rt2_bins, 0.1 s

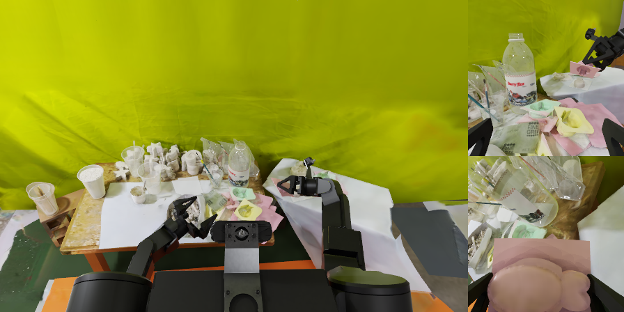R 593 -221 121, 49 73 -48, 42 -68 -60, 84. L 474 84 144, 68 -72 10, -72 -69 -4, 99. Camera -175 36 961, 74 -5 -67, -4 -100 3

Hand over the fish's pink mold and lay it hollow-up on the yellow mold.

0 123 135 131 142 130 129 70 130 120 129 127 123 116 1
